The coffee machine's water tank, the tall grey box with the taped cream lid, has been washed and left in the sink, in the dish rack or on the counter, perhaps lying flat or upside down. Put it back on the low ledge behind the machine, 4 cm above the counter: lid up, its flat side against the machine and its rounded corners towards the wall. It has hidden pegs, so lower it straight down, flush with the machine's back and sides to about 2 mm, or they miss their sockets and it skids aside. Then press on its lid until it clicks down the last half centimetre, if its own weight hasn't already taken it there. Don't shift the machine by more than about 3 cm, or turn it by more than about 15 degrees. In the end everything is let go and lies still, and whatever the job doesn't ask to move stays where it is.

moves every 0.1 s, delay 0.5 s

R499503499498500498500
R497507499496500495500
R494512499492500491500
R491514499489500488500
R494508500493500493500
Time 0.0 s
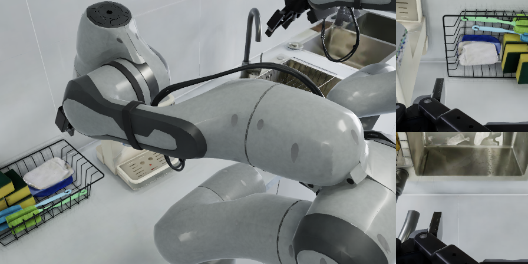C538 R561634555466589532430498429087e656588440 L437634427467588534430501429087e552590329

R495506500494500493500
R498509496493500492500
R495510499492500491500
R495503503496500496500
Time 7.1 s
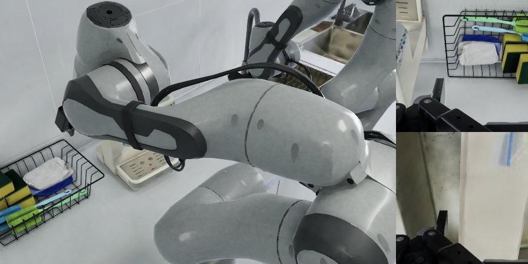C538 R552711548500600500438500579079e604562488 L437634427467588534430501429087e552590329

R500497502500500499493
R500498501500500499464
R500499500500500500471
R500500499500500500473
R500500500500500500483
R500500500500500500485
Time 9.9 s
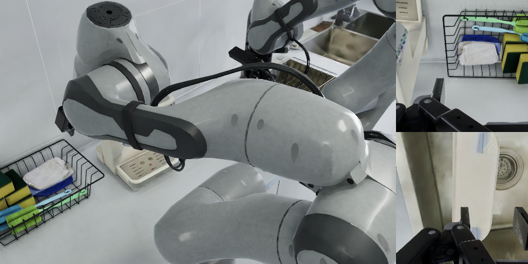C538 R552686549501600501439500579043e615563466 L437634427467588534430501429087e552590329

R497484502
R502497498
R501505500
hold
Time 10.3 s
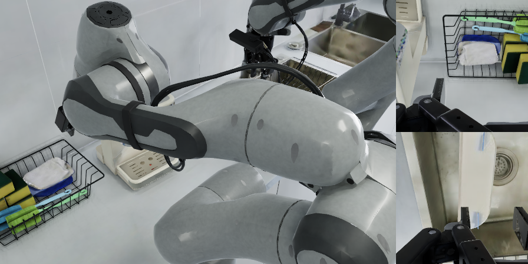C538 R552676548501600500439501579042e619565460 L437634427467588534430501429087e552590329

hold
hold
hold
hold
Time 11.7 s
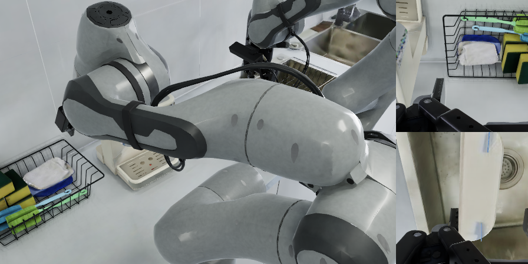C538 R552686548501600500438501579061e616563466 L437634427467588534430501429087e552590329

R500518501
R501512501
R500509501
R500509501
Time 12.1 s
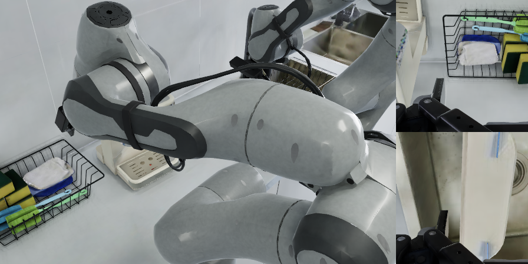C538 R553699548500600500438500579077e611562475 L437634427467588534430501429087e552590329

R500510500
R501508501
R500506501
R500506500
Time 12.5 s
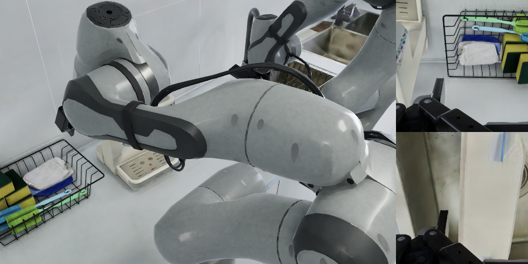C538 R553705548500600500438500579077e607561482 L437634427467588534430501429087e552590329

R500508500
R501506501
R500503501
hold
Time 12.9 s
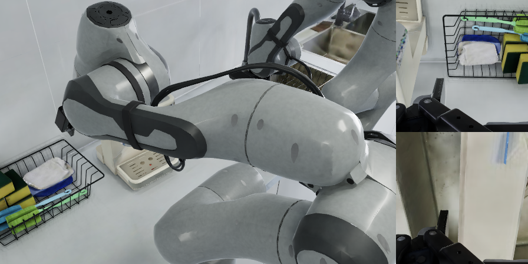C538 R553709548500600500438500579077e605562485 L437634427467588534430501429087e552590329

hold
hold
hold
R500500500501500500493
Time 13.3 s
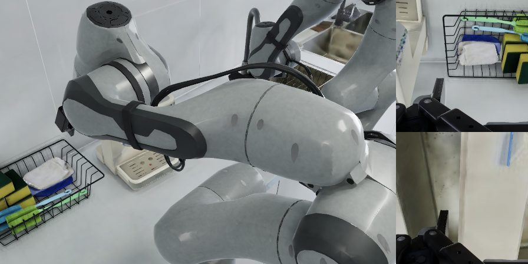C538 R553711548500600500438500579077e604562488 L437634427467588534430501429087e552590329

R500500500501500500493
R501501500500500500463
R501500500500500500469
R500500500500500500471
R500500499500500500481
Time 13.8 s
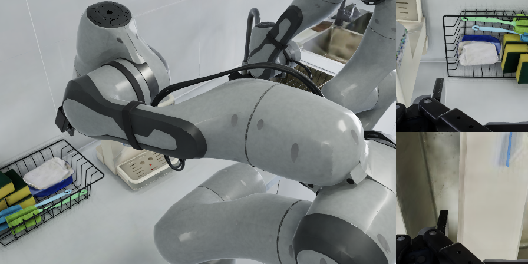C538 R553711548500600500438500579076e604562488 L437634427467588534430501429087e552590329

R500500499500500500481
R500500499500500500481
hold
hold
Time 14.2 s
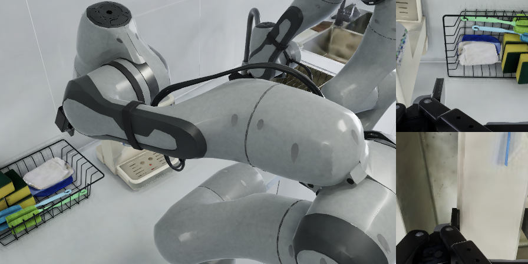C538 R553711548500600501438500579057e604562487 L437634427467588534430501429087e552590329

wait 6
R500490500
R500481500
R499463502
R499454502
R499450502
R500452501
R500453502
R500452502
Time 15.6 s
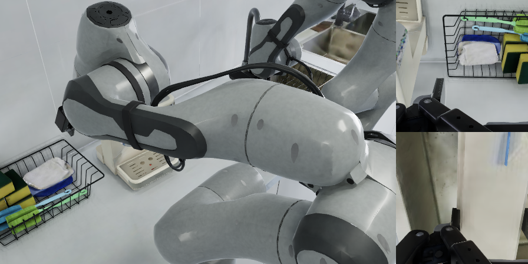C538 R553707548501600501438500579057e606562482 L437634427467588534430501429087e552590329

R498451502
R496452502
R483458503
R471463503
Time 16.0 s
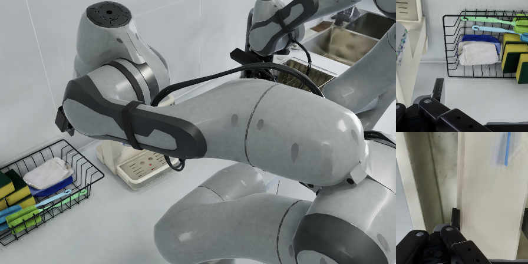C538 R553687548500600501438500579057e615563466 L437634427467588534430501429087e552590329

R463479503500499500490
R464491504
R466499505500499500490
R477497505
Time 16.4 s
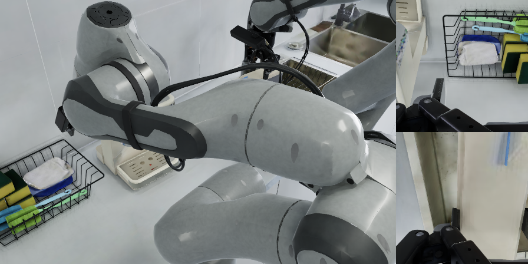C538 R551668548500600501438499579057e620565458 L437634427467588534430501429087e552590329

R476495505
R472496505501499499490
R461497504
R475497505
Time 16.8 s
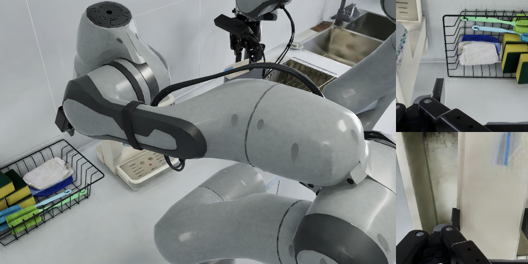C538 R537661548500600500437500578057e617564463 L437634427467588534430501429087e552590329

R478495506
R473493504501499500490
R461494503
R476496505
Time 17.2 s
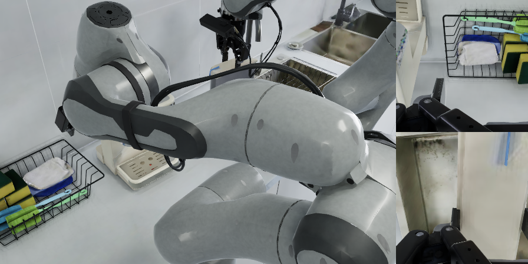C538 R525661547500600500436500577057e612562470 L437634427467588534430501429087e552590329

R479494506
R473491503
R461490502
R475494505
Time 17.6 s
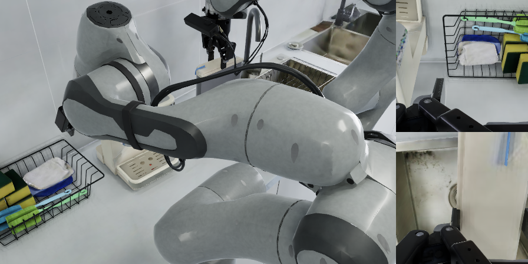C538 R513660547500600501435499576057e606562477 L437634427467588534430501429087e552590329

R479494506
R473491504
R462489502
R475493505
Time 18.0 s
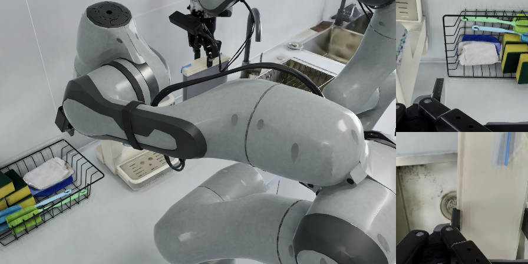C538 R501658547500600501435499576057e601562485 L437634427467588534430501429087e552590329

R479494506
R473491504
R462489502
R475493505
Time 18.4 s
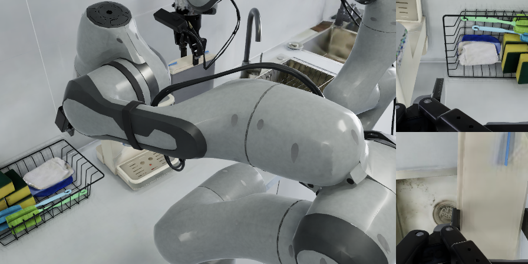C538 R489656547500600500435499576057e595564493 L437634427467588534430501429087e552590329

R478494505
R473492501
R464491499
R474494501
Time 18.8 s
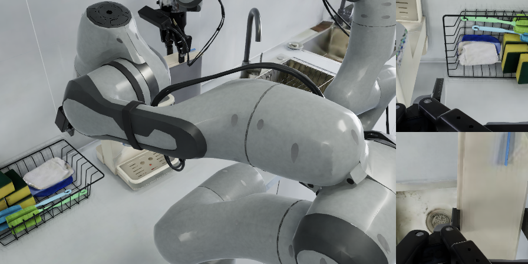C538 R478654546500600500435499576057e588567501 L437634427467588534430501429087e552590329

R477497493
R488497492
R487497492
R488498495
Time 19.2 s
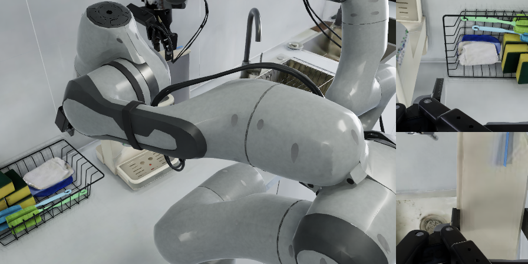C538 R468652546501600501435500576057e581572507 L437634427467588534430501429087e552590329

R492499499
R494497501
R495497501
R496498501
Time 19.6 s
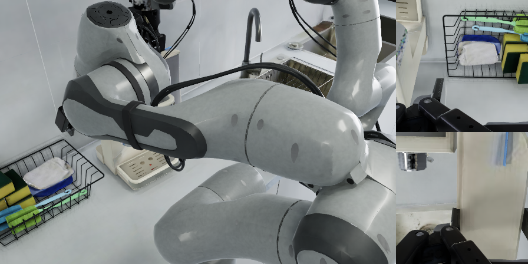C538 R459652541500600500435500576057e575576510 L437634427467588534430501429087e552590329

R495499500
R495499500
R495498500
R497498503
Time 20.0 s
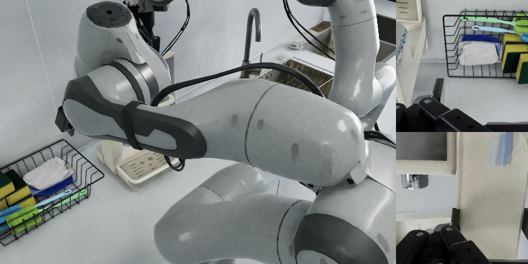C538 R456652539500600500435500576057e572578510 L437634427467588534430501429087e552590329

R498498504
R499498506
R499498505
R500497505
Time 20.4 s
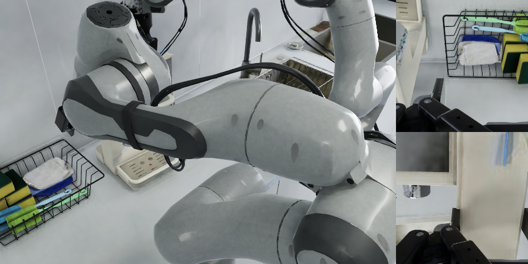C538 R454652536500600500435500576057e571579510 L437634427467588534430501429087e552590329

R500497505
R500498504
hold
hold
hold
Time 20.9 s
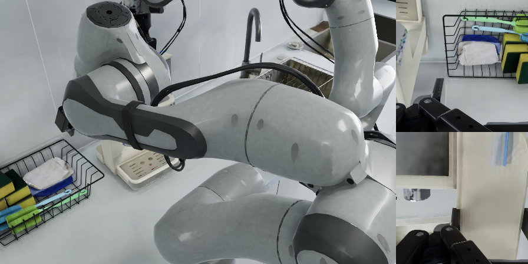C538 R454652536500600500435500576057e570579510 L437634427467588534430501429087e552590329

hold
hold
hold
R494501495
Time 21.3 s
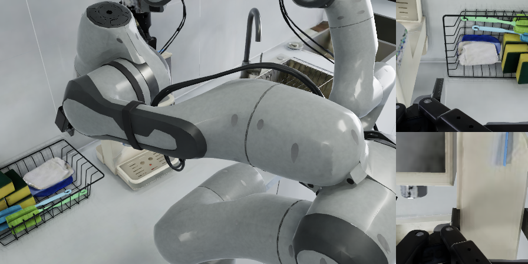C538 R454652537500600501435500576057e570579510 L437634427467588534430501429087e552590329

R489501490
R482502485499500500490
R481502484
R480501485
R480501484
R480501484499500500490
R482501486
R489501492
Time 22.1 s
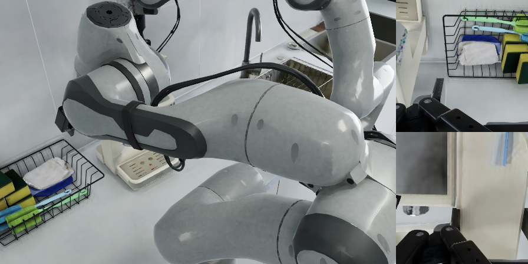C538 R449652532500600500435500576057e566582509 L437634427467588534430501429087e552590329

R491500493
R491500493
R490500492
R492501494
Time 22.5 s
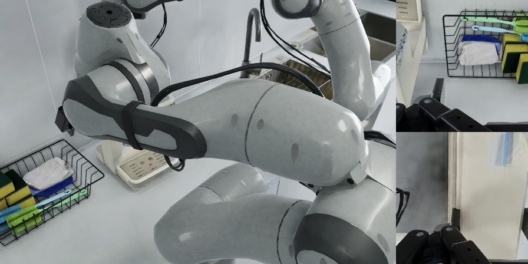C538 R440653525500600499435501576057e559588508 L437634427467588534430501429087e552590329

R495500496500501501490
R495500497
R495500496
R494500495
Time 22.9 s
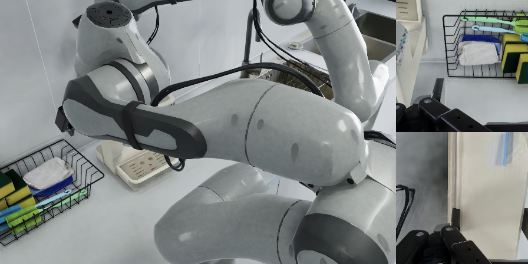C538 R436653522500600499435501576057e555591507 L437634427467588534430501429087e552590329

R494500495
R496501497
hold
hold
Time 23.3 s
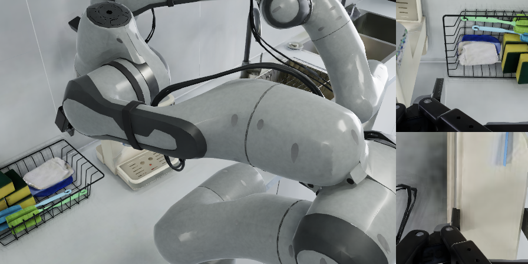C538 R434654520499600499435500576057e553593506 L437634427467588534430501429087e552590329

hold
hold
hold
R501503499498500499490
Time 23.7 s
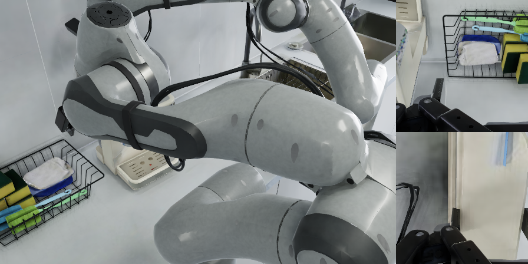C538 R432654518499600499435500576057e551595505 L437634427467588534430501429087e552590329

R502507499
R501510499
R501510498
R501505497
R501503498
R501505499
R501507499
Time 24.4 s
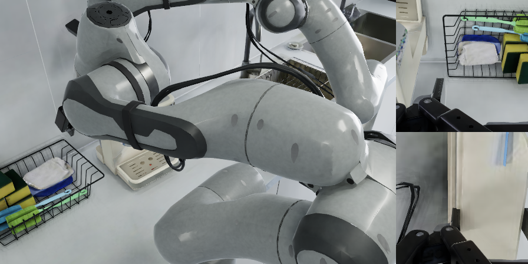C538 R433655519500600498435502576057e551596506 L437634427467588534430501429087e552590329

R501508499
R501505499
R501505499
R501504499
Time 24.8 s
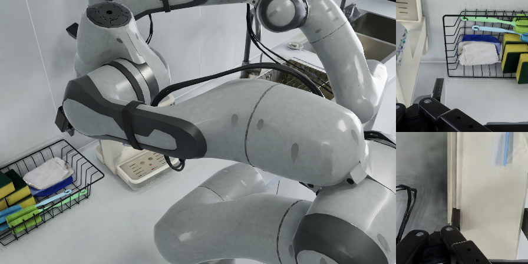C538 R432658518500600498435502576057e551596506 L437634427467588534430501429087e552590329

R501504499
R501504499
R501504499
R501504499
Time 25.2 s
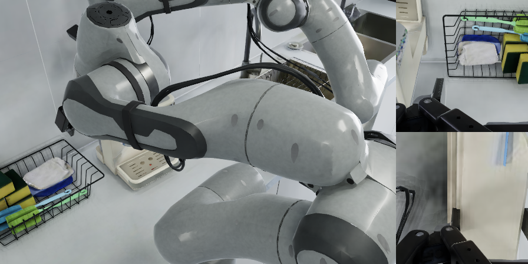C538 R433659518500600498435502576057e552595506 L437634427467588534430501429087e552590329

R501504499
R501504499
R501501499499500499518
R501499499499500499518
R501499499499500499518
R498498501500500500511
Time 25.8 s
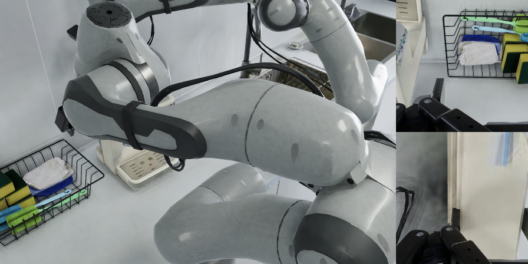C538 R433659518500600498435502576057e552595506 L437634427467588534430501429087e552590329

R500492499500500500492
R502485498500500500491
R503484497500500500483
R502487498500500500492
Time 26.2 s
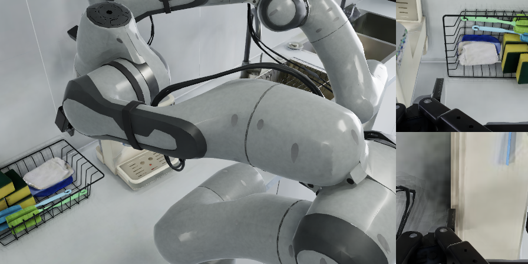C538 R433659518500600496435503576069e552595506 L437634427467588534430501429087e552590329

R500496500500500500474
R499499501501500500482
R499500501501500500484
R499499501500500500494
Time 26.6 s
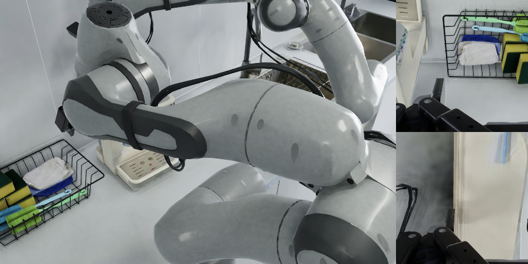C538 R434656517500600496435503576066e552595506 L437634427467588534430501429087e552590329

hold
hold
hold
hold
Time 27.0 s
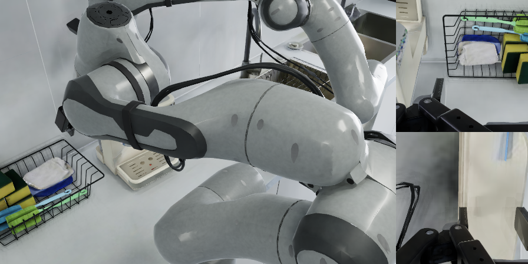C538 R434654517501600496435503576043e552594505 L437634427467588534430501429087e552590329

hold
hold
hold
R500501500501500500485
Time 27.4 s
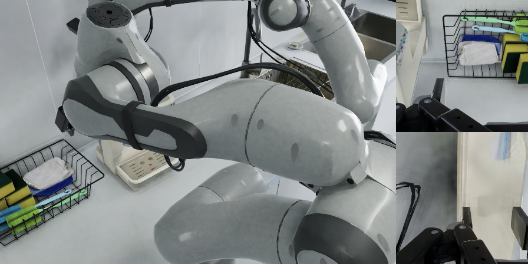C538 R434653517500600496435503576040e552594505 L437634427467588534430501429087e552590329

R500501499501500500485
R500504500500500500487
R500507501
R500509501
R500508499
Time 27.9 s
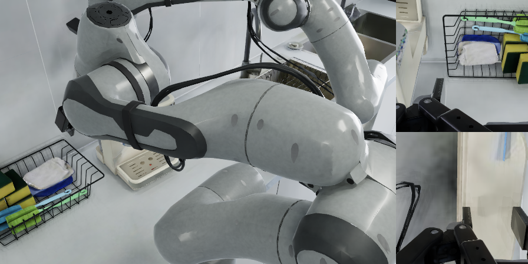C538 R434653517501600496435503576039e552594505 L437634427467588534430501429087e552590329

R500505499
R501507499
R501510499
R501509500
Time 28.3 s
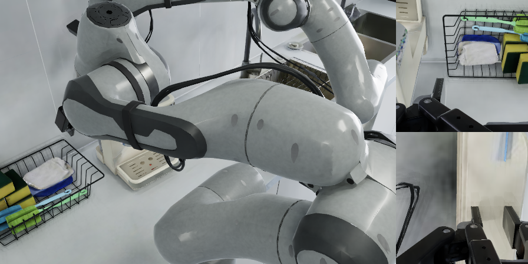C538 R434655517501600496435503576025e552594505 L437634427467588534430501429087e552590329

R501508500
R501508499
R501508499
R501508499
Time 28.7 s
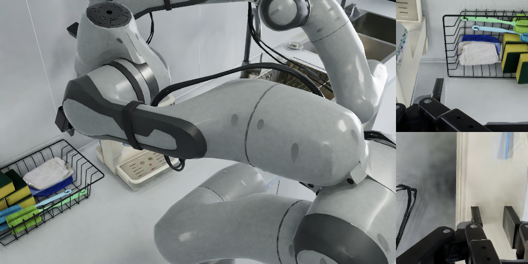C538 R434657517500600496435503576025e552594506 L437634427467588534430501429087e552590329

R500508499
R500507499
R500506499
R500506499
R501496498
R502486497
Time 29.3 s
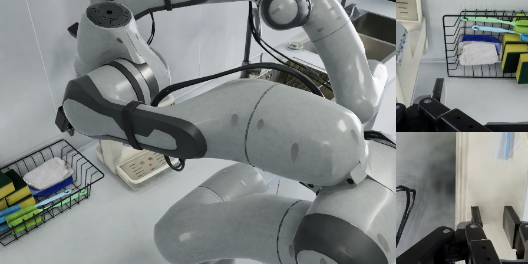C538 R434657517500600497435503576025e553594506 L437634427467588534430501429087e552590329

R507473496500500500513
R512467496500500500513
R516469497500500500531
R517473497500500500521
R518474497500500500539
R519472496500500499531
R516477497500500499532
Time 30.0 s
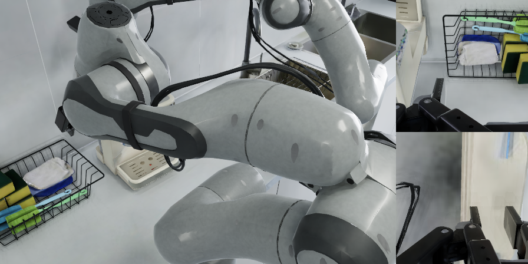C538 R435650516500600496435503576031e554592505 L437634427467588534430501429087e552590329

R511483497499499500523
R505494498499499500514
R503499500500500500505
R501502499
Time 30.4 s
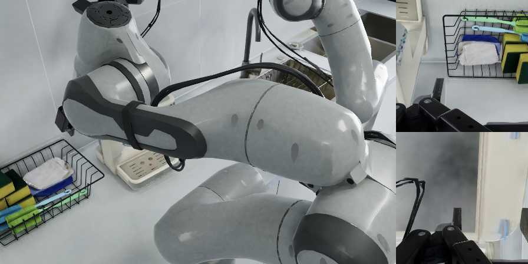C538 R442637515500600497436502576060e559585503 L437634427467588534430501429087e552590329

hold
hold
hold
hold
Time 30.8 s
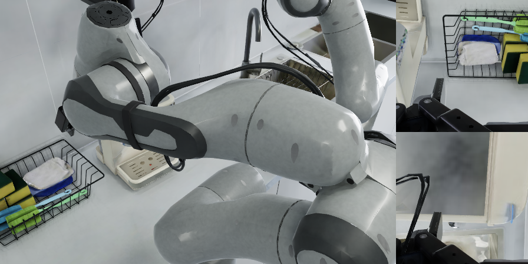C538 R446631514500600496435503576087e562582502 L437634427467588534430501429087e552590329

hold
hold
hold
hold
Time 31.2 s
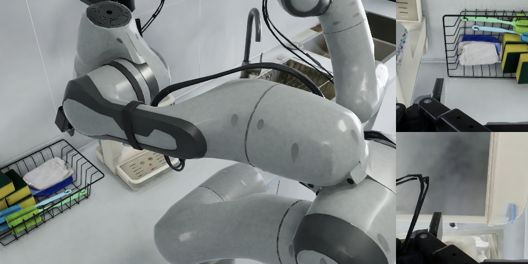C538 R446631514500600497435503576087e563582502 L437634427467588534430501429087e552590329

hold
hold
hold
hold
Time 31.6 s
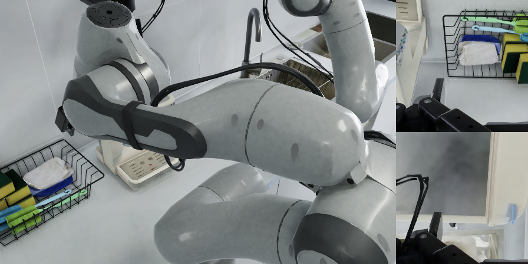C538 R446631514500600497435503576087e563582502 L437634427467588534430501429087e552590329

hold
hold
hold
hold
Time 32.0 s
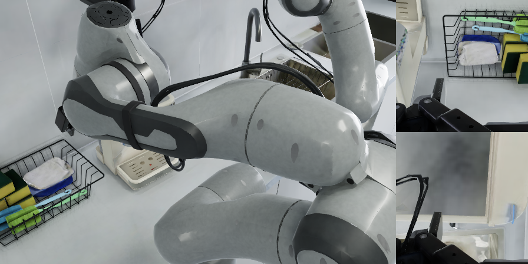C538 R446631514500600497435503576087e563582502 L437634427467588534430501429087e552590329

hold
hold
hold
